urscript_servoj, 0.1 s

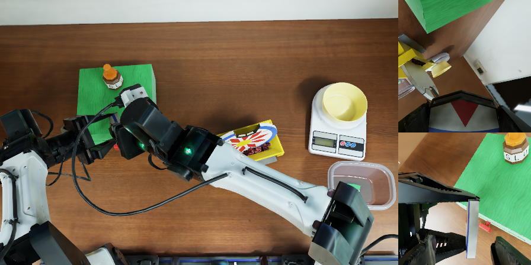R joints 58 108 93 -23 2 31, 295 214 235, 45 65 -61, 55 -74 -39, 41. L joints 29 83 55 -47 66 -66, 311 247 199, 54 -74 -40, 78 25 57, 57. Camera 28 40 906, 35 1 -94, -1 -100 -1
servoj([1.0091, 1.8795, 1.6220, -0.4083, 0.0407, 0.5378]) # right
rq_move(145) # right
servoj([0.5069, 1.4431, 0.9540, -0.8274, 1.1458, -1.1436]) # left
rq_move(104) # left

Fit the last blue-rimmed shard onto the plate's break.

servoj([0.9971, 1.9138, 1.6267, -0.3893, 0.0200, 0.5496]) # right
rq_move(143) # right
rq_move(120) # left
